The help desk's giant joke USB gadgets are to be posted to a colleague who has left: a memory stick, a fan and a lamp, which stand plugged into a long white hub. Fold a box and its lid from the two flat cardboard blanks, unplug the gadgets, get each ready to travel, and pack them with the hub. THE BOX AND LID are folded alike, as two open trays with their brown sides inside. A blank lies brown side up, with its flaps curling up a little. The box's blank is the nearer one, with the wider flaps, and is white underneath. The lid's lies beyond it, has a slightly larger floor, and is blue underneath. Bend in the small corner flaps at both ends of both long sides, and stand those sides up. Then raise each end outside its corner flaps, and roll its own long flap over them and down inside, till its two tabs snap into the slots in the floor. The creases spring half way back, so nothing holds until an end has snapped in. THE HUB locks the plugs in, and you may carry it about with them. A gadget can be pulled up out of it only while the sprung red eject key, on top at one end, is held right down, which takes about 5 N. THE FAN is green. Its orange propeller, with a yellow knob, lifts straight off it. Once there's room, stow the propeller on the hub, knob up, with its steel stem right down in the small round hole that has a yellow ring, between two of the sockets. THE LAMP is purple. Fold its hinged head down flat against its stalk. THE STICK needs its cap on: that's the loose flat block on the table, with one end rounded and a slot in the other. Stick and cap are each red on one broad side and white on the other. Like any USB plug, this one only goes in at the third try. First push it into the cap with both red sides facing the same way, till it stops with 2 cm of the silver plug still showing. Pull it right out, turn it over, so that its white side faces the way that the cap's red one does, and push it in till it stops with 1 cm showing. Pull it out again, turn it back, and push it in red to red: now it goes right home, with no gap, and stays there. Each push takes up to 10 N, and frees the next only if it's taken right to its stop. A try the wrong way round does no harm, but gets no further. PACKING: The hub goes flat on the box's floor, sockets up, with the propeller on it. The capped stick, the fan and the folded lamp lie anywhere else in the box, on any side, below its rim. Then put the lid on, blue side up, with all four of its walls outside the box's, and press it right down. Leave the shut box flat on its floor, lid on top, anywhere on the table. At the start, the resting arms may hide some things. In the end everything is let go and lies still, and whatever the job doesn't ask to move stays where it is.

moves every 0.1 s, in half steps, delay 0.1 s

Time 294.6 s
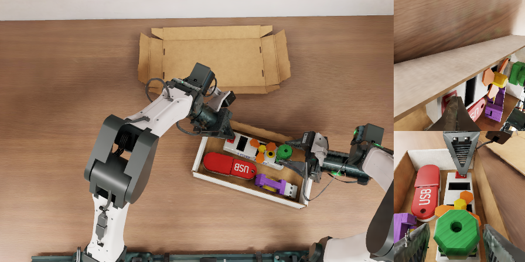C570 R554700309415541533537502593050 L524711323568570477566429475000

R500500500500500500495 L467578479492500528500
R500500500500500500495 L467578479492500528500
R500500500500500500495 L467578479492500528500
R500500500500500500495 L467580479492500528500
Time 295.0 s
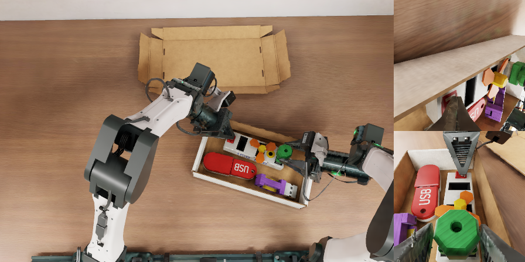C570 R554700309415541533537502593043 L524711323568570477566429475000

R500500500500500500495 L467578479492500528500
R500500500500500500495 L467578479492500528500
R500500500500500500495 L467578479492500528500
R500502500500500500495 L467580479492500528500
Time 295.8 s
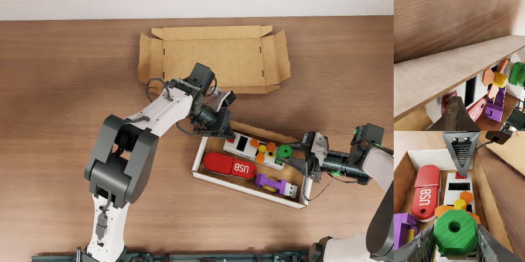C570 R554700309415540533537502593037 L524711323568570477566429475000

L467578479492500528500
L467580479492500528500
L467580479492500528500
L467580479492500528500
L467578479492500528500
L467578479492500528500
R499496501 L467580479492500528500
R500492503503500503500 L467580479492500528500
R500480503 L467580479492500528500
R500470503 L467578479492500528500
R500460506 L467578479492500528500
R500452508 L467580479493500530500
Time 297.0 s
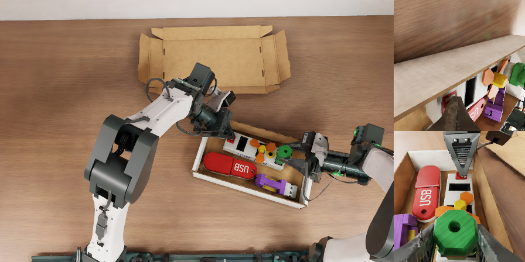C570 R554699308415541533537502593037 L524711323568570477565429475000

R502448510506500503500 L467578479493498530500
R502446513506500503500 L466580481493498530500
R502444513507500501500 L464580479493498530500
R502444513509500503500 L466580478492500531500
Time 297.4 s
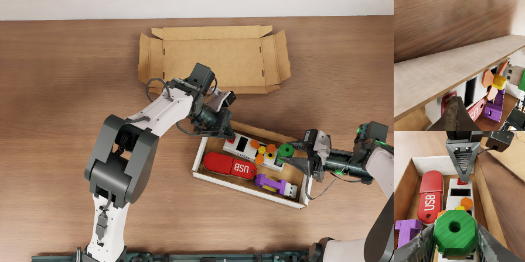C570 R554695308415541533537503593037 L524711323568570477566429476000

R503454514509500503500 L466580478492500531500
R503466514507500501500 L466578481493500530500
R503474514507500501500 L466578481493500530500
R503476514507500501500 L466578481493500530500
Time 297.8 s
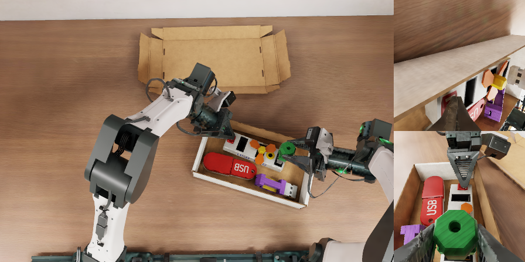C570 R554691308415540533537503593037 L524711323568570477566429476000

R503476514507500501500 L466578481493500530500
R503476514507500501500 L466578481493500530500
R503476514507500501500 L466578481493500530500
R504476513507500501500 L466578481493500530500
R502480510 L466578481493500530500
R501486504 L466578481493500530500
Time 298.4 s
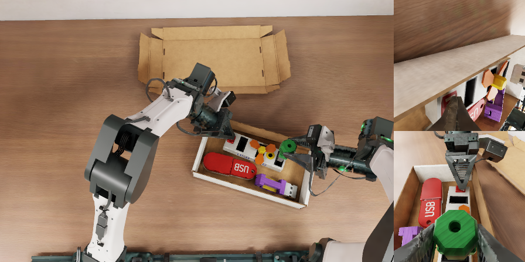C570 R554689309414540533537502593037 L524711323568570477566429476000

R501490504 L466578481493500530500
R501492504 L466578481493500530500
R501492504 L466578481493500530500
R501492504 L466578481493500530500
R501492504 L466578481493500530500
R501492504 L466578481493500530500
R501492504 L466578481493500530500
R501494501 L466578481493500530500
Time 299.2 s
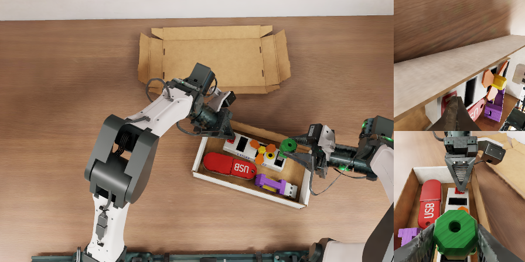C570 R554689309414539534537501593037 L524711323568570477566429476000

L466578481493500530500
L466578481493500530500
L466578481493500530500
L466578481493500530500
R503486500497506497490 L471558484495500526500
R504474499493510493490 L476538488496500521500
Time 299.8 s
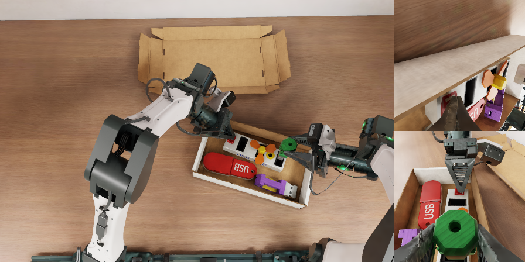C570 R554688309414539534537501593037 L524711323568570477566429476000

R508476500477524486490 L479518490500500517500
R513490501461538479490 L484500493502500513500
R518506501447548477490 L489480497502500507500
R527520498440556476490 L493460502506502503500
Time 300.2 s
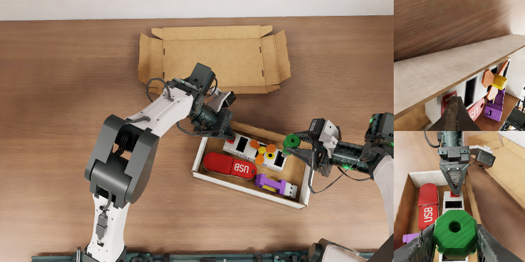C570 R554681309421547540546501589037 L524711323567570476566429476000

R537530499436562474490 L469428518507500501500
R544530503439564471490 L445398531510500501500
R547526506443564470490 L441394546524508501500
R550526506444564468490 L445390569542514499500
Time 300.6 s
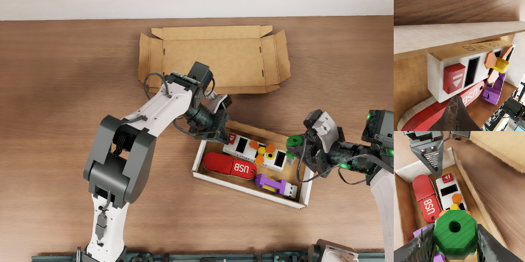C570 R556682309438566542567517572037 L518707319561573469571432482000

R551526505447566466490 L446410565554528508500
R552526506448566464490 L444426558561536515500
R552532506448566464490 L443440559567542520500
R552534506448566461490 L439450558565542524500
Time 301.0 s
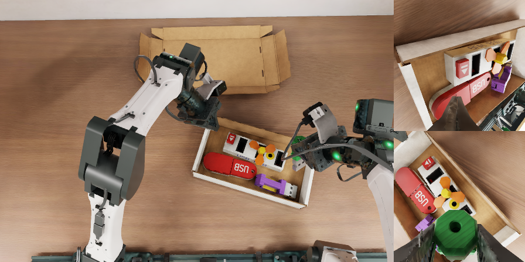C570 R560683309459584535585522548037 L511700326552581474572442462000

R550536506451566461490 L437448556566542527500
R548532508454566458490 L436446555566542527500
R545534505454566458490 L436440555566544527500
R543534505455564457490 L437438553564544529500
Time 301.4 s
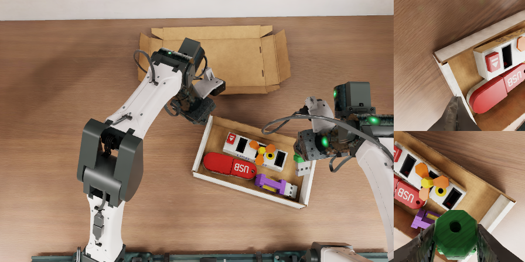C570 R562687309480596518597517518037 L503701331535593485568464436000

R538538506458564457490 L439446552563544530500
R535540506460562455490 L439458546560544533500
R533550507460560455490 L444468543557542536500
R531558505460560455490 L450470540554542536500
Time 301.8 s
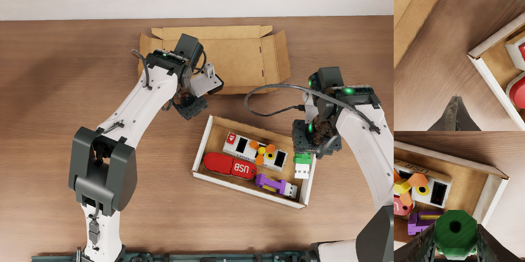C570 R564692309498600494599502488037 L496699338520598506555494417000

R528544505475542465490 L462474539554542536518
R524526504490526473490 L471476539554542536518
R521508504500512480490 L479484539553542537532
R520506502500506483490 L488488538552542539522
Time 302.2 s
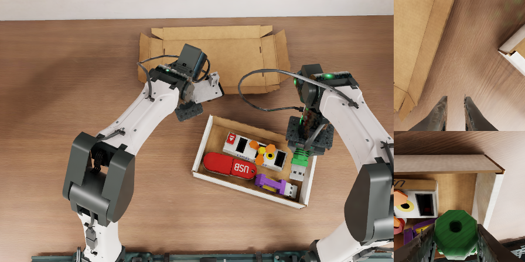C570 R565698309506598480594488469037 L493704345507595531531527409029

R520506502498504484490 L494496541550540540531
R520506502497502486490 L495498543550538540522
R520506502497500486490 L488486530534526531511
R518508501497500486490 L480478514517514522500
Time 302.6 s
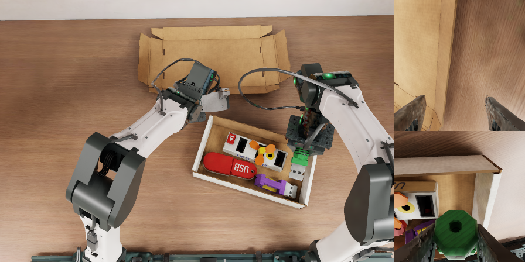C570 R565698309506598480594488468037 L495709351501587550509550414059

R518510501497500486490 L483472512512506511500
R520510500497500486490 L487470513511502505500
R520510500497500486490 L490470510509502503500
R520510500497498486490 L492470509507500501500
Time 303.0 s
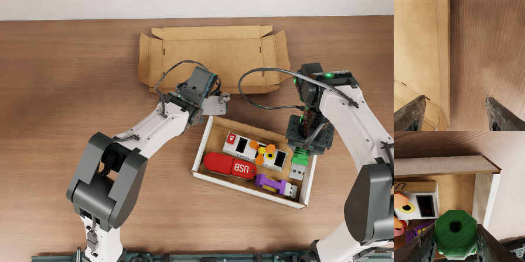C570 R565698310506598480594488468037 L493709351498585553502553415060

R520510500497500486490 L493470507508500500500
R520510500497500486490 L494470509508500500500
R520510500497500486490 L493470507507500498500
R518510501497498486490 L494470509507500498500
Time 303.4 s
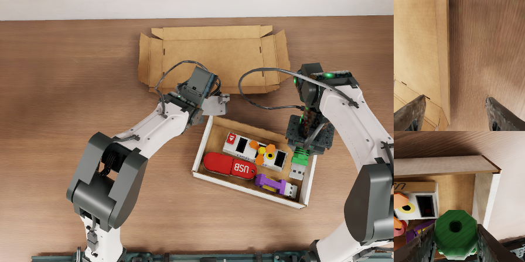C570 R565698310506598480594488467036 L493710351497585553501553415060

R520510500497498486490 L494470509507500498500
R516510498497498489490 L494470509507500498500
R514510500496500490490 L494470509507500498500
R513510498496500490490 L494470509507500498500
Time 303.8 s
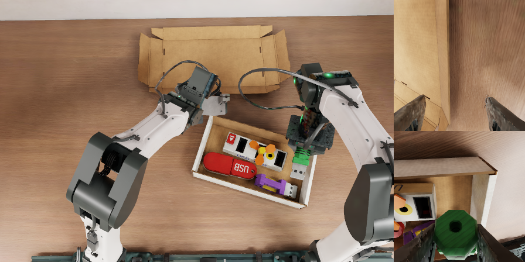C570 R566698310508598480594486468036 L493710351497585553501553415060

R513510498497500492490 L494470509507500498500
R513508498497500492490 L496470507507500498500
R513508498497500492490 L499474507507500498500
R511508500497500492490 L497478506
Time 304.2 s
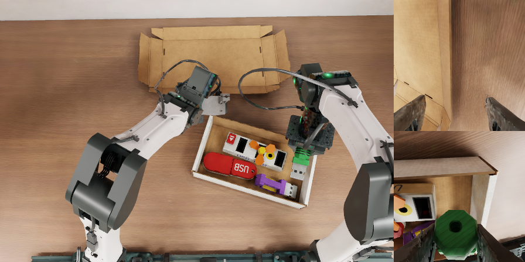C570 R566698310508598480594486468036 L493708352497584554500554416060

R511508500497500492490 L499480504
R511508500497500492490 L499480504
R513508498497498492490 L499480504
R513508498497498492490 L497480506
R511506500497498492490 L499480504
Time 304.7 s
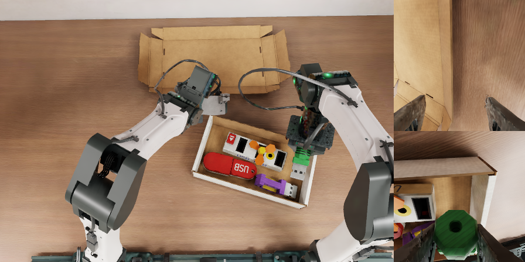C570 R566698310509598480593485468036 L493708352497584554500554416060

R510506498498500493490 L499484504
R508506500498500493490 L499488504
R508506500498500493490 L497490503
R508506500497498494490 L497490503
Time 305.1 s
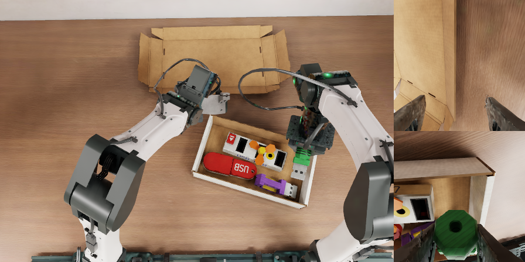C570 R567698310509597480593484468036 L493707352497584554500555416060

R508514497497498494490 L497490503
R510522496497498494490 L499490501
R511528491497498494490 L499490501
R512536484497498494490 L499492501
R512540481494498494490 L499494501
R512540484494498494490 L499494501
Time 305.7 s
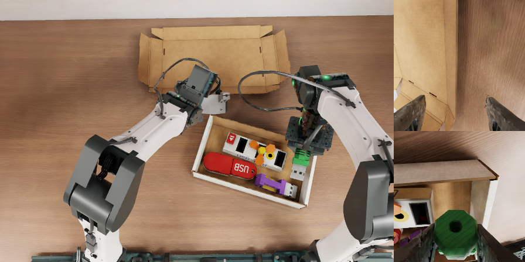C570 R567701309509598480593484467036 L493707352498584555500555416060

R511538488496498493490 L499494501
R511542486494498494490 L499494501
R511542486493498493490 L499494501
R511542486493498493490 L499494501
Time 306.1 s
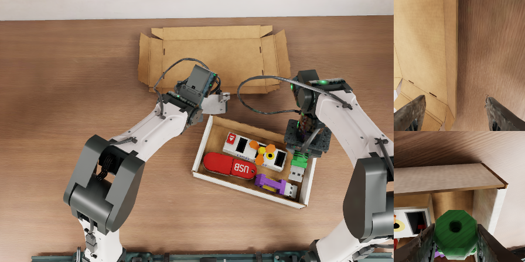C570 R567705310510598481593485467036 L493707352498584555500555416060

R511534486494498494490 L499494501
R510532484494498494490 L499496501
R510532484494498494490
R510534484494498494490
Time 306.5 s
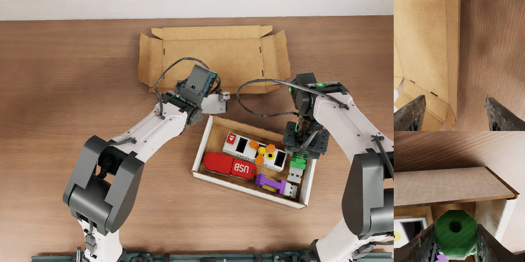C570 R567708310510598481593485467036 L493706352498583555500555417060

R511534483491498494490
R510534484491498494490
R510534484494498494490
R510528484494498494490
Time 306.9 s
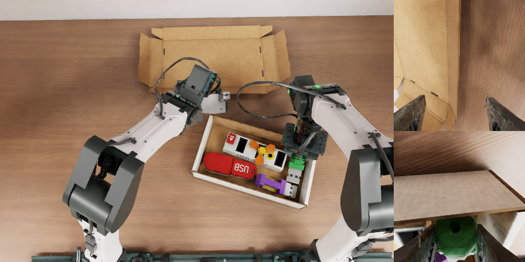C570 R567711310510598481593484467036 L493706352498583556501556417060

R510522481494498494490
R510518484494498494490
R510518484494498494490
R510516484494498494490
R508516486494498494490
R510516484494498494490
R510516484494498494490
R510516484494498494490
R508516486494498494490
R510516484494498494490
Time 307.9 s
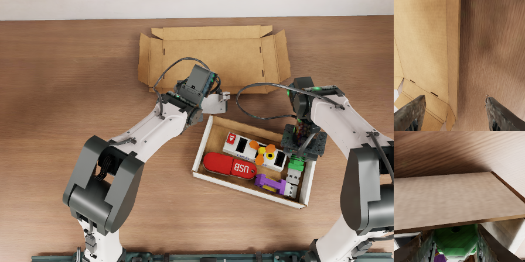C570 R567712309510597480593484468036 L493706352498583556500556417060

R508514489496500496490
R507512490
R506512491
R507512490
R507512490
R507512490
R506510491
R507510490
